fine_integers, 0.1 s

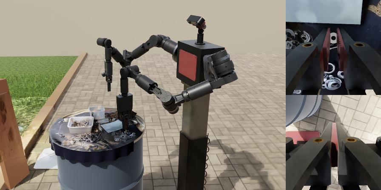R 445 -436 98, 2 0 -100, 0 -100 0, 0. L 474 85 16, 0 -1 -100, -97 -23 0, 9. Camera 937 1676 838, -32 -88 -34, -94 34 0
44455,-43602,9835,-31371,19,-262,0,47384,8540,1597,24614,-19372,61,914

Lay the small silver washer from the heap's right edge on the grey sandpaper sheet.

44456,-43616,9840,-31376,5,-265,0,47384,8540,1597,24619,-19369,58,432
